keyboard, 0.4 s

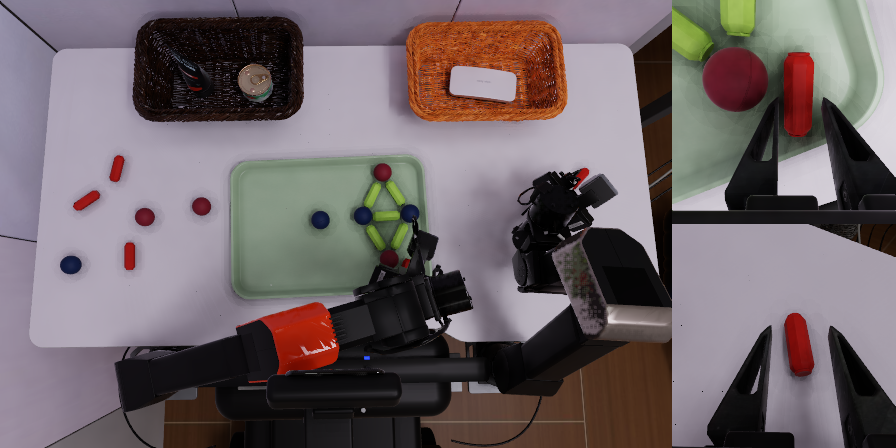R 464 823 205, 73 32 61, 62 8 -78, 35. L 130 844 29, 14 94 32, 93 -1 -38, 27. Camera 874, 0 99 15, 100 0 0

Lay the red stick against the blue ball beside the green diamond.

L> f5 s2 x1
